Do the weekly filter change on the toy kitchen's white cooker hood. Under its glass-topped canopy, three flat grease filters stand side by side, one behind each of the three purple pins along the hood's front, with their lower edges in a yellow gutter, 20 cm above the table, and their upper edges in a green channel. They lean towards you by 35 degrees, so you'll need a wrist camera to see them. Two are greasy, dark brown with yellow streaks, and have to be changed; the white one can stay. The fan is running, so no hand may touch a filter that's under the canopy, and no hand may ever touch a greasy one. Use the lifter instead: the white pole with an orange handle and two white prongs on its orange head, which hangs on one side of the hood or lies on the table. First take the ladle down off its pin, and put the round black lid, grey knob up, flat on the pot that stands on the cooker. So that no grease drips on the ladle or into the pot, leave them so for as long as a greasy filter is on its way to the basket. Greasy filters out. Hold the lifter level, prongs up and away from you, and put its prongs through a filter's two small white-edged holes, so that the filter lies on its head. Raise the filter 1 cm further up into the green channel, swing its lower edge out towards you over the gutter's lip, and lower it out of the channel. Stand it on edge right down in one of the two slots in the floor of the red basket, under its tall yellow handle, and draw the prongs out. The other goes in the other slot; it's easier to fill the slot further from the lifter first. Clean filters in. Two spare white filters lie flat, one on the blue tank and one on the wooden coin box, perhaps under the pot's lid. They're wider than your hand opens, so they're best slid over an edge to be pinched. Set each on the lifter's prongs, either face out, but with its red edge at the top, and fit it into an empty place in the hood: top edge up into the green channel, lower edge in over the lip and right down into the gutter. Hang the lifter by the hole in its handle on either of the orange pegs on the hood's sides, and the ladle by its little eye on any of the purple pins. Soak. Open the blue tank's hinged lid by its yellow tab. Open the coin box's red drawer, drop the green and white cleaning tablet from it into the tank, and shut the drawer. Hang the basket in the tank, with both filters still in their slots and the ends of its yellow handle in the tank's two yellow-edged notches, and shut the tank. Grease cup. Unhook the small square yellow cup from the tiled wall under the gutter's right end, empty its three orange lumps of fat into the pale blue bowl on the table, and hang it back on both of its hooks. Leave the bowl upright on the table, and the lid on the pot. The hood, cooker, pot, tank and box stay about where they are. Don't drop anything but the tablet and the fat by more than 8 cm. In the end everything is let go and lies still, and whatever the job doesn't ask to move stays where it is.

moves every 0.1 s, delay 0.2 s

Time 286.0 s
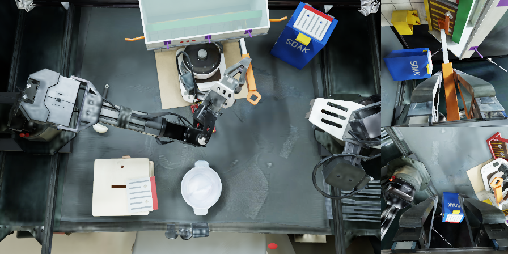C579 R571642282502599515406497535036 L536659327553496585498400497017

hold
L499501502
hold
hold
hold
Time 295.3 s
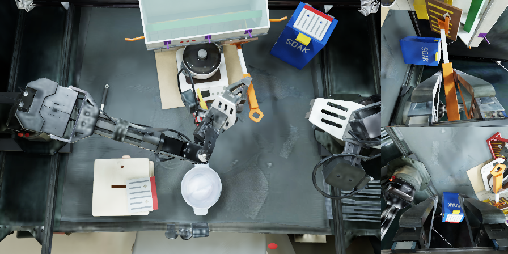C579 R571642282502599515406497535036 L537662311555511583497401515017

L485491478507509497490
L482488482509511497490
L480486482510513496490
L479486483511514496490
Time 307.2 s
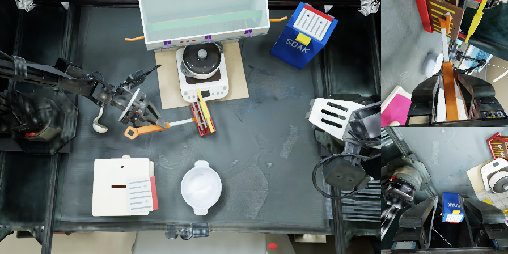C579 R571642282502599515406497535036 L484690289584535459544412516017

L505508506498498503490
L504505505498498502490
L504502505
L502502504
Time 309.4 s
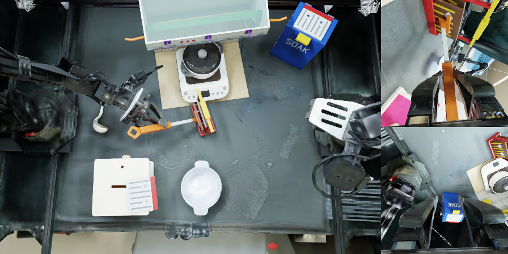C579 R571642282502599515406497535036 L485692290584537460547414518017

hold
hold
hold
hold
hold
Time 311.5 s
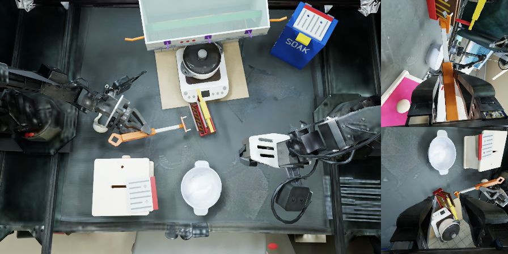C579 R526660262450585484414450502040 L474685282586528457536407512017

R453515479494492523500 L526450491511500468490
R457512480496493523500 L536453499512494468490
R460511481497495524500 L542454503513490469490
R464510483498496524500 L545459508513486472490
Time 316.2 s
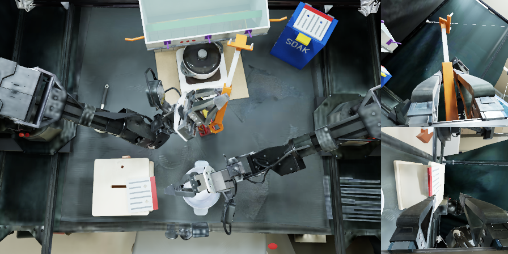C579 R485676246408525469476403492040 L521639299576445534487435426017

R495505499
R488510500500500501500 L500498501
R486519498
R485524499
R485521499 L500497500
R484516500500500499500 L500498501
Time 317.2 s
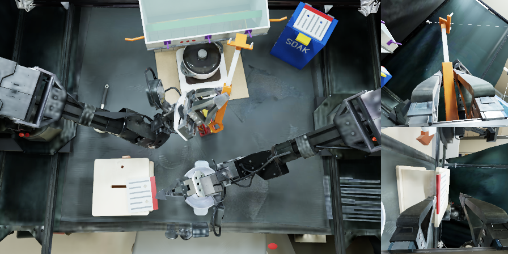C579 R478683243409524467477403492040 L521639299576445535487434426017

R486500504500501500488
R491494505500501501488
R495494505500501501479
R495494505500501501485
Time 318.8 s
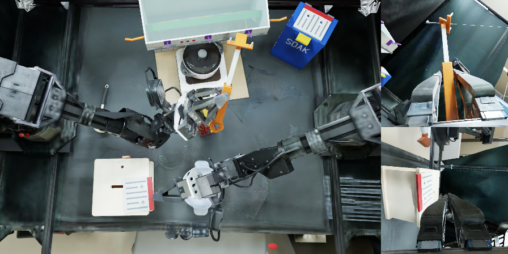C579 R478670241412530463472404490000 L521638299576445535486434426017

R502451521517505490500
R509452516516506489500
R511451525516513492500
R512449531517518494500
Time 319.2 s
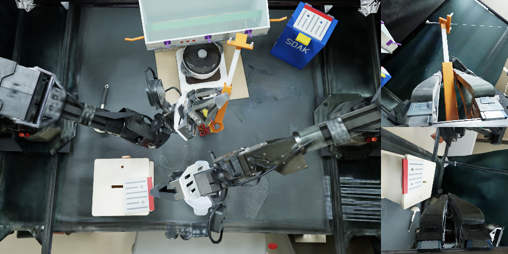C579 R479655248416547474459412474000 L521638299576445535486434426017

R511448542517524499500
R510447550516528502500
R512449553514531504500
R515452552512532505500
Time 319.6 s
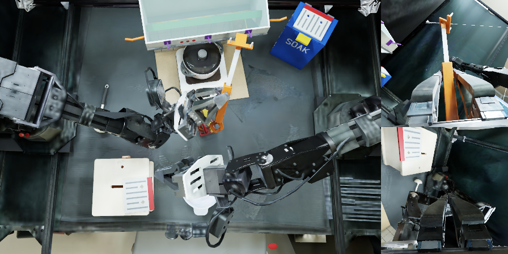C579 R483639261416554506447420473000 L521638299576445535486434426017

R518454551510533507500
R520457550508534508500
R522460548507534510500
R523464546506534512500
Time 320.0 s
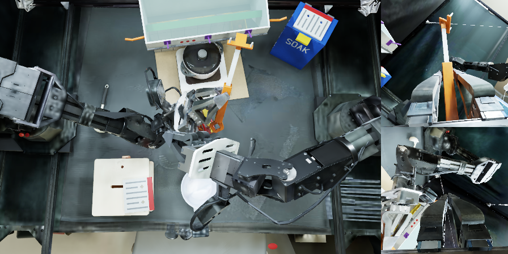C579 R490623279423545544444418487000 L521638299576445535486434426017

R526467546505534513500
R527468546505534514500
R529472543504534516500
R531475540504534517500
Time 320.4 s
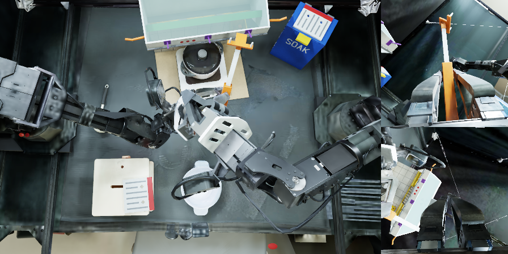C579 R500611294441533574456410505000 L521638299576445535486434426017

R533477537503533517500
R534480534503533518500
R535483531504532518500
R536485528505532518500
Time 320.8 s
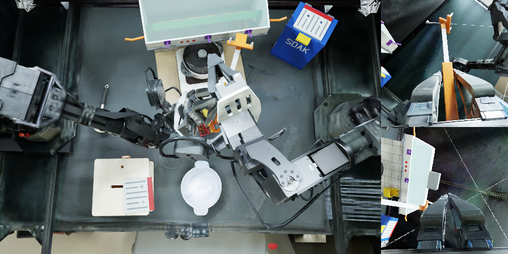C579 R512603307467522592481403516000 L521638299576445535486434426017

R528496521505526514500
R521508515505520510500
R510516505503511505500
R503519499502504501500
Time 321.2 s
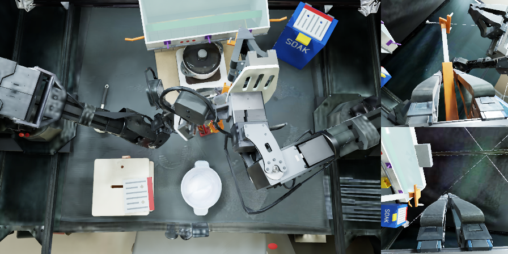C579 R523601314493515599506401516000 L521638299576445535486434426017

R500518498
R499516497
R500509498
R500503499
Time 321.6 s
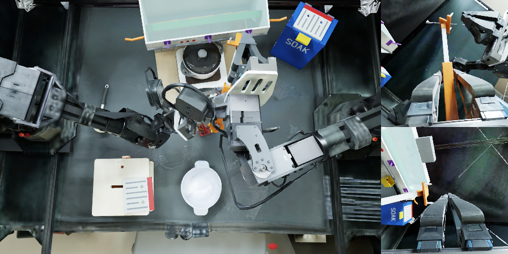C579 R524607314497515599508401515000 L521638299576445535486434426017

R499502501
R499502502
R498502501
R499502501
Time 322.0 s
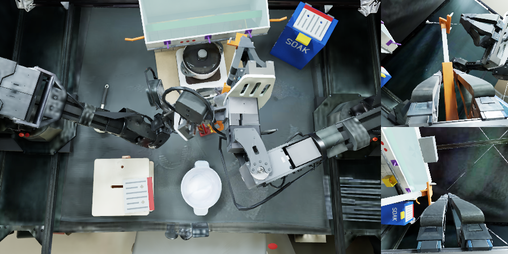C579 R524608313496515599508401515000 L521638299576445535486434426017

R499501501
hold
hold
R500501501
R500502501
R500501502
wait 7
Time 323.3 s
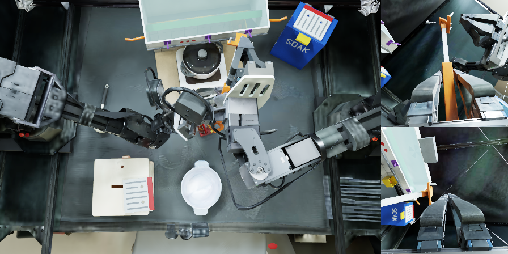C579 R524608313496514599508401514000 L521638299576445535486434426017

hold
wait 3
R496490495498497499514
R492480491497494499506
R483490481493484496506
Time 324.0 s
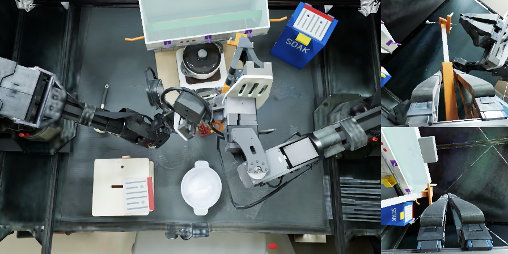C579 R523608314497514599506401514003 L521638299576445535486434426017

R474505470489474494500
R469516461486468492509
R469519458485467492507
R470521456485467492511
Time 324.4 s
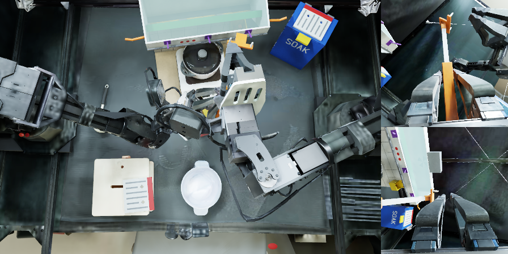C579 R515609306475525594494403524011 L521638299576445535486434426017

R470524453485466492508
R472525450486466492512
R473526448486466493509
R473528449487466493514
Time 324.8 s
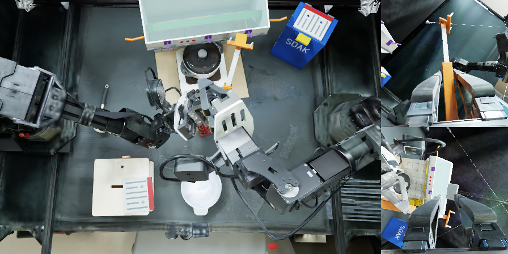C579 R503619292446543572471410532025 L521638299576445535486434426017

R474529451487466494510
R476531451488466495515
R477533452489466496511
R479538451489466497509
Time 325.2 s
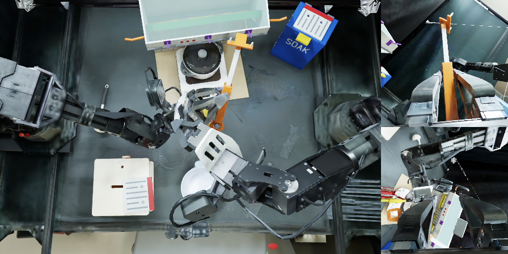C579 R492632274428557539450418527043 L521638299576445535486434426017

R480542451489467498500
R483542451488468501500
R486545452488469502500
R488542459488473506500
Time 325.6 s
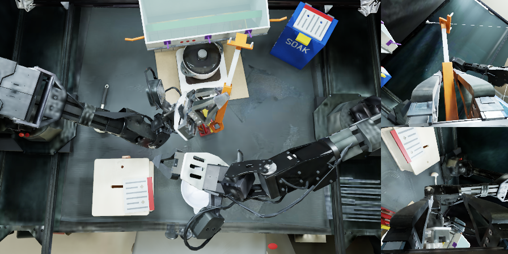C579 R485647258422562502438422511052 L521638299576445535486434426017

R489537467488478510500
R490533477490486514500
R492530485492492517500
R499527482494493519500
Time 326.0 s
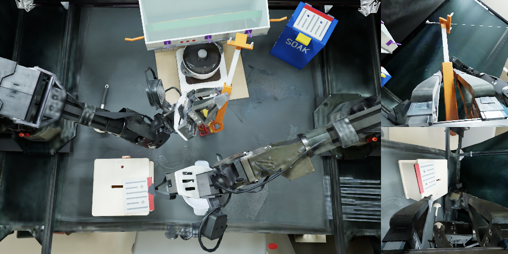C579 R481663246420553473445417499052 L521638299576445535486434426017

R506524479496493520500
R509521487500500520500
R511518494503505520500
R506518501503508515500
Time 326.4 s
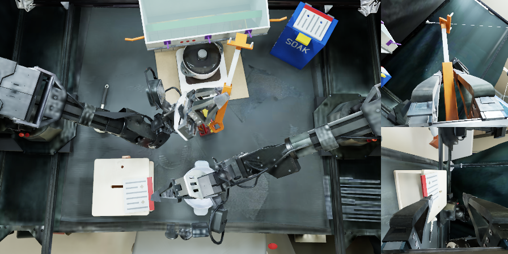C579 R481673241412534465466406496052 L521638299576445535486434426017

R500519504502508511500
R490514505500506507500
R484509502498504505500
R484504499498503503500
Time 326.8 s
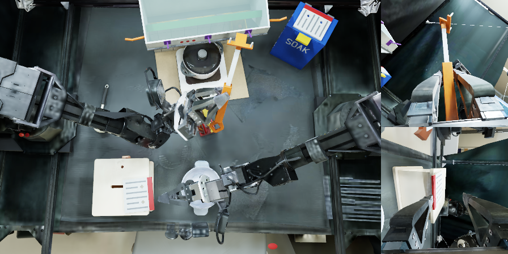C579 R481681242406522473479403493052 L521638299576445535486434426017

R484500499498502503500
R489496499498501502500
R493493501498502502500
R498492498498501502500
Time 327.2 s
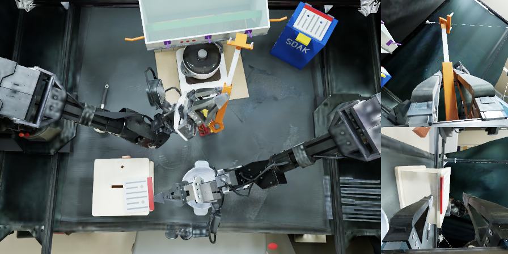C579 R478685242406522474479402494052 L521638299576445535486434426017

R502494496499500501500
R501494496
R501494497
R501494497
R501494497
R501494497
R501495497
R501493497
R501494497
R500494498
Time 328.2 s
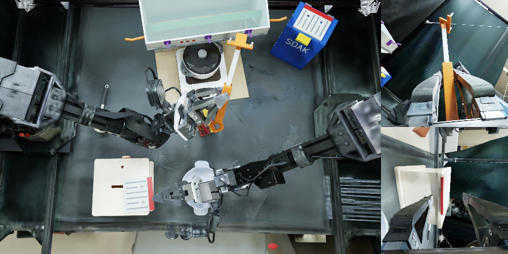C579 R478685242406522474479402494052 L521638299576445535486434426017

R500494498
R500495498
R500495499
R500494499
R500495499
R500494499
R500495499
R500495499
R501497499
R500497499
R500498499
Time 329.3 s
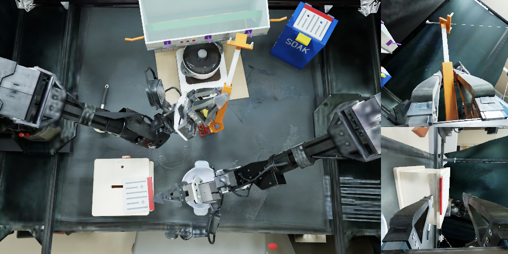C579 R478684241406521474480402495052 L521638299576445535486434426017

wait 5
R494498501
R488499502500501501500
R487498503
R487502502
R487504502
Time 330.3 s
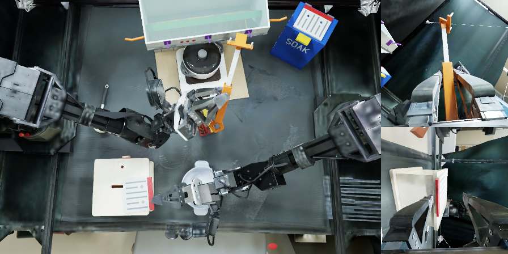C579 R476682240405519474482402495052 L521638299576445535486434426017

R489504504
R489504505
R488504504
R488504503
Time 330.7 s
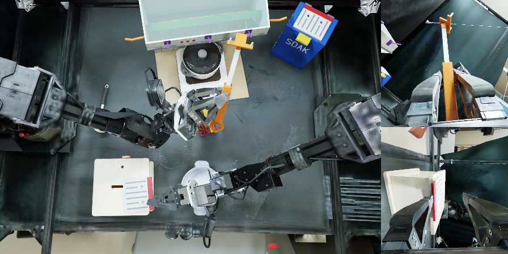C579 R474682239405519474482402495052 L521638299576445535486434426017

R491505504
R493505505
R496506504
R497507503500501498500
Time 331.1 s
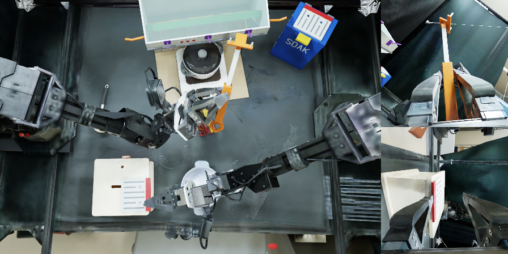C579 R472682239405519474482402495052 L521638299576445535486434426017

R499508502
R499508502
R499506502
R499507502
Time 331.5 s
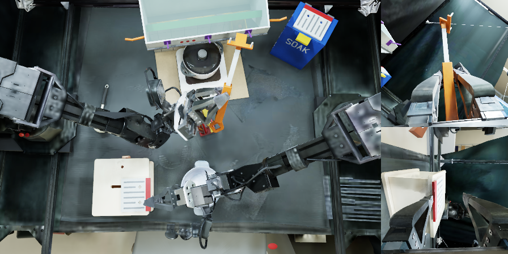C579 R472682239405520474481402496052 L521638299576445535486434426017

R499507502
R499507501
R499507501
R499507502
R499507502
R499507502
R499507502
R498506502
R499507501
R498506502
R499506501
R499507502
R499506501
R499506501
R499507501
R498506502
R499507501
R499507501
R499507502
R498506502
R498506502
R499506501
R502500500
R506496500501499500500
R502484502500500500500
R496474505
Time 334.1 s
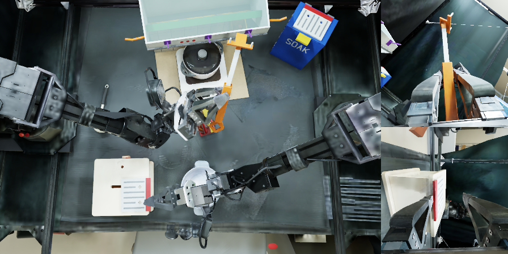C579 R473682240405520475480402495052 L521638299576445535486434426017

R488482506501502497500
R480492509502503494500
R476497511501503492500
R475499512501503491500
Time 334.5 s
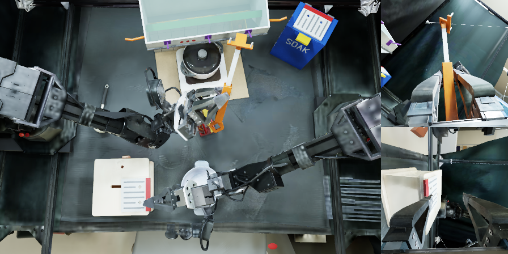C579 R472677240406524475477403493052 L521638299576445535486434426017

R477504511501503492500
R479506507500502494500
R481507505499502497500
R482508505
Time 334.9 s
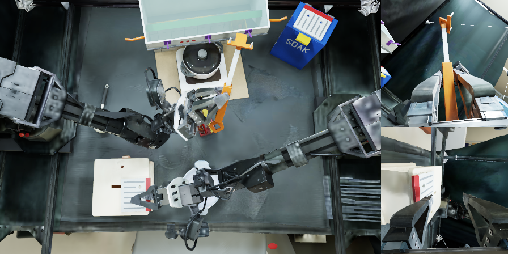C579 R465676242408532478469405491052 L521638299576445535486434426017

R487509505
R490510505
R494511505
R496512507500501499500
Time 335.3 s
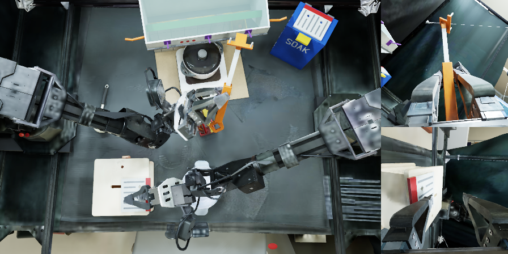C579 R462678242408533478468406492052 L521638299576445535486434426017

R497513506
R498513505
R498513506
R499512507
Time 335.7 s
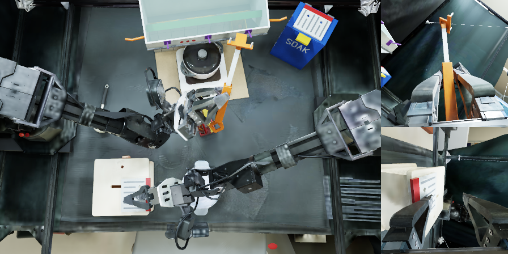C579 R462680242408533477468406492052 L521638299576445535486434426017

R498510507
R499506504
R499503501
R499502501
